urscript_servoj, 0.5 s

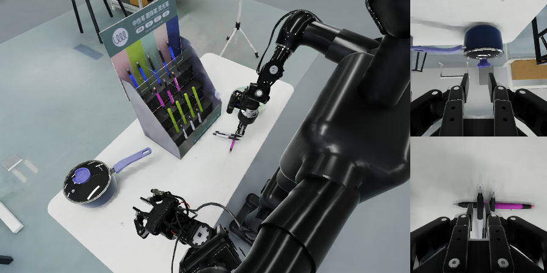R joints 86 -8 -29 91 -25 12 -43, 299 -99 46, 13 4 -99, -30 95 0, 18. L joints -95 77 64 -118 84 38 29, 365 413 209, 87 8 -49, -7 100 4, 30. Camera 103 451 860, 32 -45 -84, -82 -58 0
servoj([1.4977, -0.1456, -0.5089, 1.5925, -0.4405, 0.2026, -0.7463]) # right
rq_move(202) # right
servoj([-1.6569, 1.3516, 1.1254, -2.0609, 1.4616, 0.6556, 0.5036]) # left
rq_move(167) # left

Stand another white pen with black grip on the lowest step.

servoj([1.5287, -0.0848, -0.6133, 1.5695, -0.3996, 0.1511, -0.6559]) # right
rq_move(204) # right
servoj([-1.6564, 1.3520, 1.1243, -2.0609, 1.4622, 0.6550, 0.5038]) # left
